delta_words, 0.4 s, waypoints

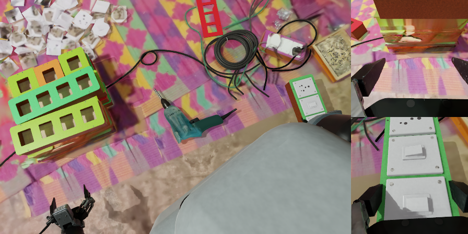R 534 1129 231, -17 77 61, 96 0 27, 90. L -345 991 -48, -34 57 75, 91 1 41, 101. Camera 1216, 0 98 20, 100 0 0

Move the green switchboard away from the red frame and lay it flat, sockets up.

R left 39 up 59 away 39 ccw 6 close 41
